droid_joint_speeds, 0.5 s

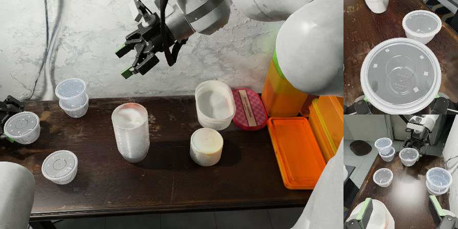R joints 58 8 -35 -119 72 111 -116, 460 120 315, -21 83 -51, 97 24 -1, 91. L joints -89 -69 112 -104 24 92 123, 435 458 85, -30 -73 -61, -92 39 -2, 79. Camera -189 15 829, 67 -4 -74, -6 -100 1

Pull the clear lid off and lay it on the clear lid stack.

[-0.11, 0.10, 0.03, -0.02, 0.25, -0.22, -0.18, 0.00, 0.20, 0.07, -0.19, -0.35, -0.11, 0.28, -0.27, 0.51]
